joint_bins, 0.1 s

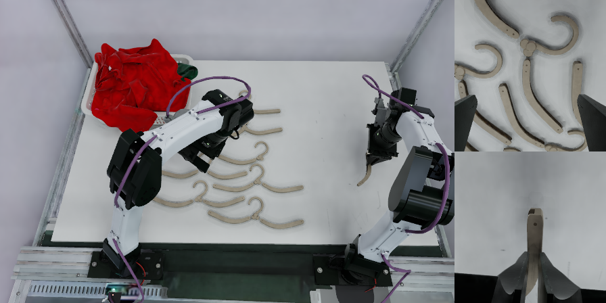R joints -16 99 71 -50 -3 -8, 311 -393 66, 20 -1 -98, -14 -99 -2, 11. L joints -42 116 101 -85 -26 -111, 295 99 105, 16 43 -89, 92 -39 -3, 91. Camera -156 15 947, 48 2 -87, 3 -100 -1

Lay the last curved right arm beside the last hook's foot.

136 126 127 126 133 150 0 130 117 119 129 128 133 254
